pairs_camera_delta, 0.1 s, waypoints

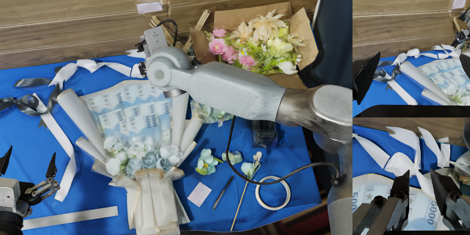R -69 -152 1220, -18 -16 97, 94 -33 12, 25. L -305 70 934, 12 -81 57, 99 11 -4, 92. Camera 1182, 0 -34 -94

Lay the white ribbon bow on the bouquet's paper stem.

R: position x=-2 y=-1 z=+10 rotation rx=+0.3 ry=+0.2 rz=+0.1 grip=-1
